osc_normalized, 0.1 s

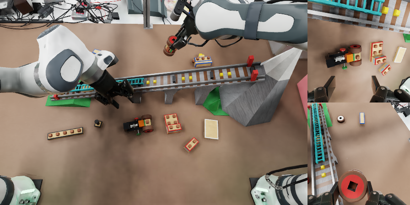R 546 -107 300, 19 41 -89, 94 -34 4, 51. L 321 91 198, -16 -47 -87, 14 -88 46, 67. Camera -1 -5 847, 45 -3 -89, 0 -100 3

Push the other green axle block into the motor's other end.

[-0.117, 0.076, 0.054, 0.058, -0.043, 0.194, 0.75, 0.037, -0.018, 0.059, -0.056, 0.112, 0.171, -0.53]
